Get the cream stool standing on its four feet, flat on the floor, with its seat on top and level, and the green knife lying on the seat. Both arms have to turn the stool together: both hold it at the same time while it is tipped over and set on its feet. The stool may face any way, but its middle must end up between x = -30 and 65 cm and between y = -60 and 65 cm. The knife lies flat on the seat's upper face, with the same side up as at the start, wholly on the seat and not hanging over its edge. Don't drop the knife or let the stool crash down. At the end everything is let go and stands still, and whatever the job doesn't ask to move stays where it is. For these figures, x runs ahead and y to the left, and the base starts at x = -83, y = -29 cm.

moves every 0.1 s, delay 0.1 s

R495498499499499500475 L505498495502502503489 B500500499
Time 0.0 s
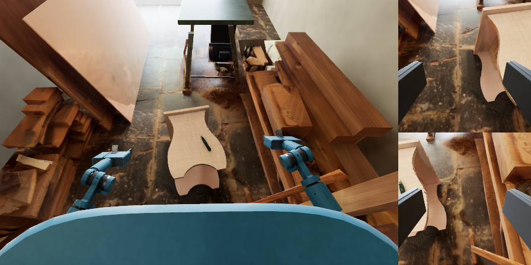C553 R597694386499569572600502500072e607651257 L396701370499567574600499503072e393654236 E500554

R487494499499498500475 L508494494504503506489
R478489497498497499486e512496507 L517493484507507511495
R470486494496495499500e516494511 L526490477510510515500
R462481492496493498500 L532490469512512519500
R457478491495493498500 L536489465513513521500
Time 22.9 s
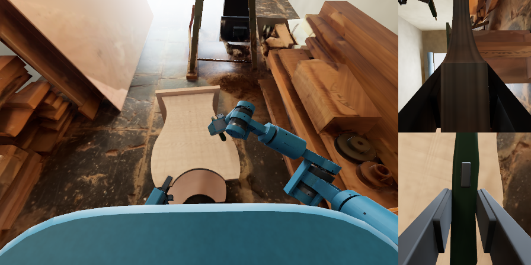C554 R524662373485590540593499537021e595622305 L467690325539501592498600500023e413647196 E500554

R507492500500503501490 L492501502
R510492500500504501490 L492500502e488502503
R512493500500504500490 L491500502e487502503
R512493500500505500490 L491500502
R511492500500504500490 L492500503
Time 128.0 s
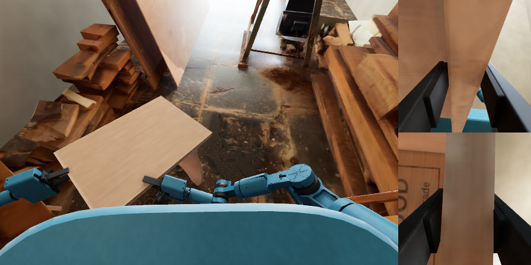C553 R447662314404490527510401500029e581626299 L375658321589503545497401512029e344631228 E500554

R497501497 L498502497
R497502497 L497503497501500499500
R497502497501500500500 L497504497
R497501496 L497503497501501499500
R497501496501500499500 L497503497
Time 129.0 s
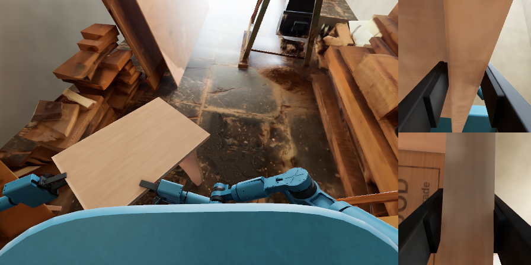C553 R444665311404492527508400497029e578627296 L372662318589500545495401509029e344631230 E500554

R496502497 L497504497501500499500
R496502497e499505493 L497504496
R497502496501500499500e500505494 L497503497
R497502497 L497503497501500500500
R497502497 L497503497
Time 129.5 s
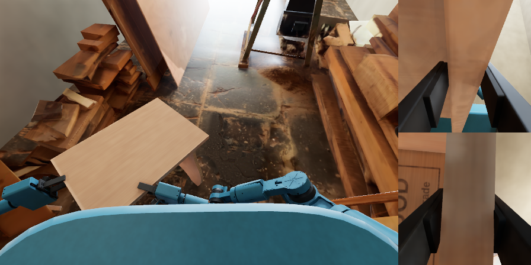C553 R443666309404493527506400496029e577628294 L370664316589498545494401508029e344631232 E500554

R497502496 L497504497501500499500
R497502497501500499500 L497504497
R497502497 L497503497
R496502496 L497503497501500499500
R496502496 L497504496
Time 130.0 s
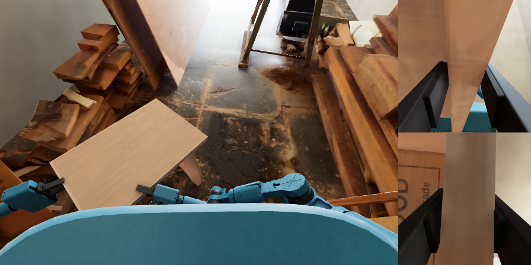C553 R441667307404494527505400495029e575629293 L369666314589496545492401507029e344631233 E500554

R497502497 L497504497
R497502497501500499500 L497504497501500500500
R497503496 L498503497
R497503496 L497503497501500499500
R498501498 L498502498
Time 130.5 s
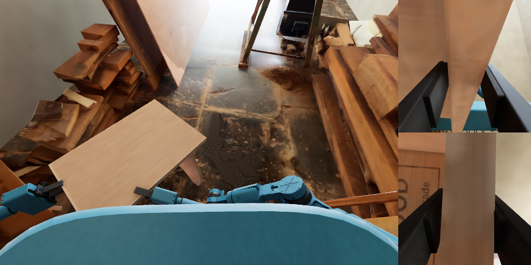C553 R439669305404494527504400494029e574630291 L367668312589495545491401506029e343631236 E500554

R498501498 L499502499
R498501498501500500500e501504494 L498503497
R498501498e501504494 L498502498501501500500
R498501498 L499502498
R498501498 L499502498
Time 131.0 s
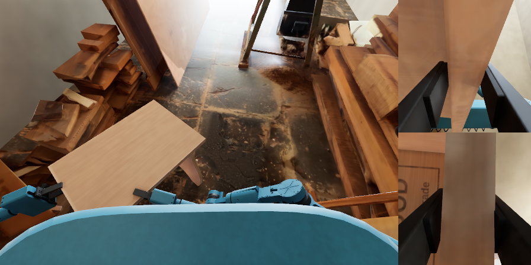C553 R439670304404494527504400493029e573631289 L366670311589494545491401505029e343630238 E500554

R498502498501500499500 L498502498501500499500
R499501498 L499501499
R499500499 L499501499
R498501499 L499501498
R498501498 L499501499
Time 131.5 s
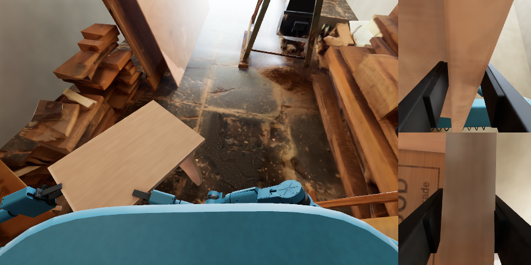C553 R438670304404495527503400492029e572631288 L365671310589493544490401504029e343630241 E500554

R499501498 L499501499
hold
R499500499 L500501499
R499501498 L499502498
R499502498 L499502498501500500500
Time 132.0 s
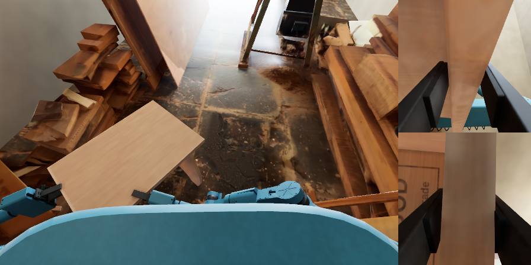C553 R437671303404494527504400492029e571631288 L365671310589492544490401504029e342630242 E500554

hold
R499501499501500499500 L499501499
R498501498 L499502498
R499501498 L500502499
Re503504496 L500501499
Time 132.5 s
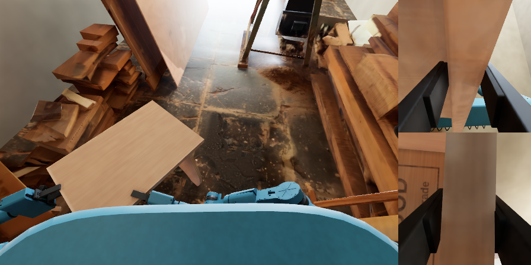C553 R437671303404494527504400492029e571632287 L364671310589491544489401503029e342629244 E500554

R499501498e502504496 L500501498
L500502498
Le500499506
hold
hold
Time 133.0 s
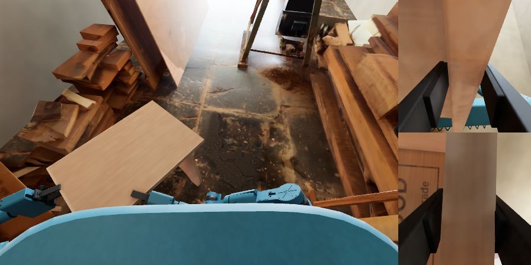C553 R436671303404494527504400492030e571632286 L364671310589491544489401502029e342629244 E500554

hold
B503497500
B507493500
B511490500
B514488500
B515487502
B515486500
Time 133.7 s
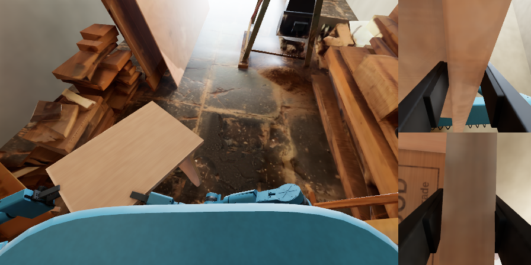C554 R434673300403494525504400491030e569635285 L361673306589492545490401502029e340631241 E500554

B515486499
B515486499
B515486499
B516486499
B516486499
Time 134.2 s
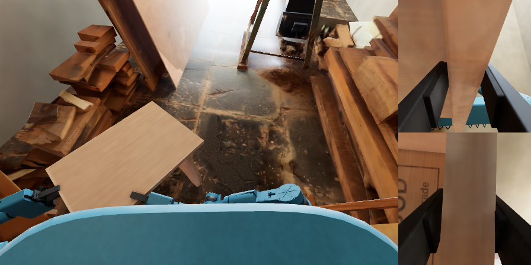C554 R433673301403494525504400491030e569635287 L361674307589492545490401502029e340632242 E500554

B516486499
B516486499
B515486499
B515486499
B515486499
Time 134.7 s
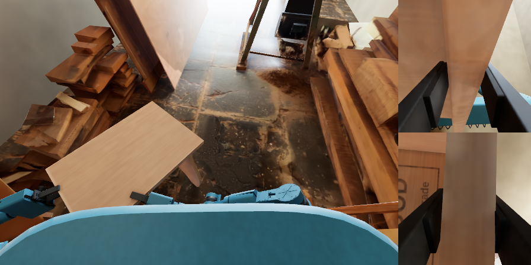C554 R436668302403494525504400492030e572630289 L364669308589492545490401502029e343627243 E500554

B515486498
B516485498
B516486499
B516485499
B516486499
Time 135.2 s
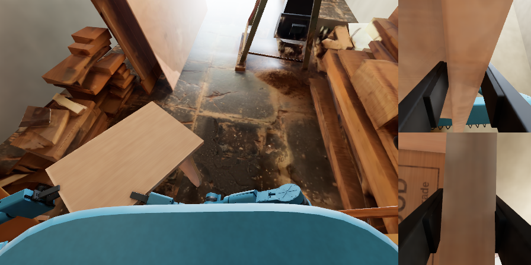C554 R435672299404494526504400492030e570634284 L363673306589492545490401502029e342631241 E500554

B515486498
B515486498
B515486499
B515486499
B515486498
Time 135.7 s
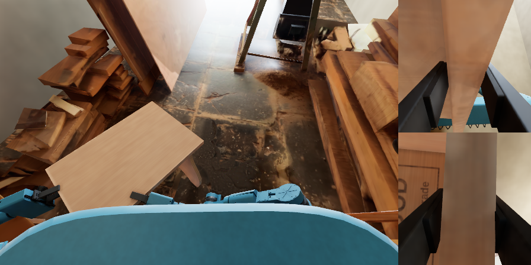C553 R432672304403494525504400492030e567634290 L359672310589492545490401502029e338630245 E500554

B516486498
B516486499
B516486499
B515486498
B515486498
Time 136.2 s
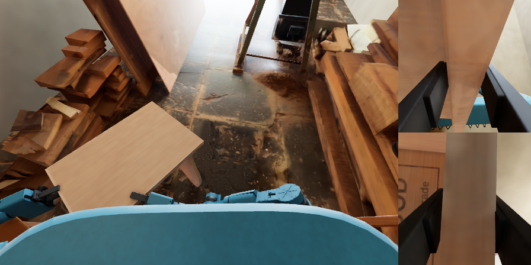C554 R433674299403494525504400492030e568636284 L361675305589492545490401502029e340633240 E500554

B515486499
B515486499
B516486499
B516486498
B516486498
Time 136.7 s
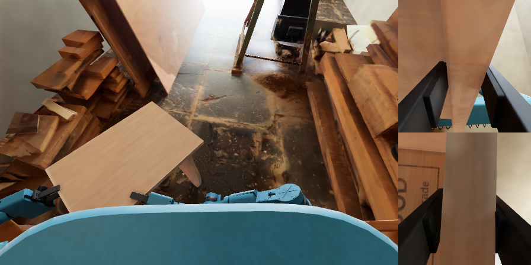C554 R436674301404494526504400492030e571636286 L363674308589492544490401502029e342632243 E500554

B515486499
B515486499
B515486498
B515486498
B516486499
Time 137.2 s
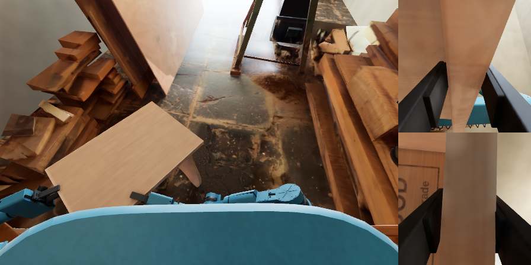C554 R436672301404494526504400492030e571634286 L363672307589492545490401502029e342631243 E500554

B516486499
B516486498
B516486498
B515486499
B515486499
